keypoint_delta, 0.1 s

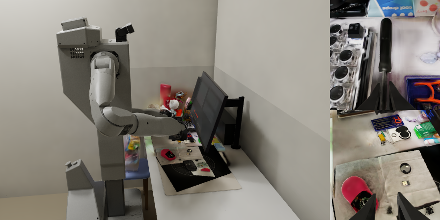R 82 740 1555, 10 61 78, 99 0 -12, 26. L 159 872 1945, 72 65 23, 21 10 -97, 11. Camera 893, 0 34 94, 100 0 0

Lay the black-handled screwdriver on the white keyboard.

R500500500496500500504500500 L494474499497499510502501489
